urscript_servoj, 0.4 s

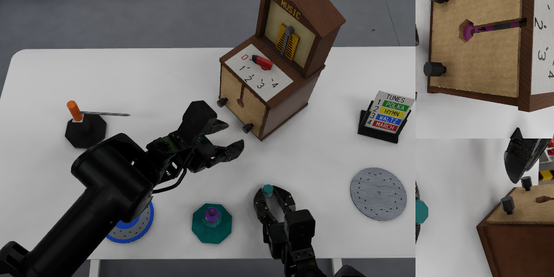R joints 14 -38 33 -115 -32 10 -31, 413 -138 15, 88 17 -45, 19 -98 -1, 23. L joints -27 20 -40 -101 23 49 -11, 530 -57 77, 53 -62 -57, -76 -65 0, 46. Camera 139 -4 858, 44 1 -90, 0 -100 -1
servoj([0.2404, -0.6660, 0.5829, -2.0015, -0.5602, 0.1671, -0.5483]) # right
rq_move(191) # right
servoj([-0.4795, 0.3481, -0.6964, -1.7558, 0.3974, 0.8581, -0.1884]) # left
rq_move(130) # left

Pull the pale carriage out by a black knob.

rq_move(255) # right
servoj([-0.4929, 0.3360, -0.7064, -1.7231, 0.3884, 0.8388, -0.1999]) # left
rq_move(152) # left
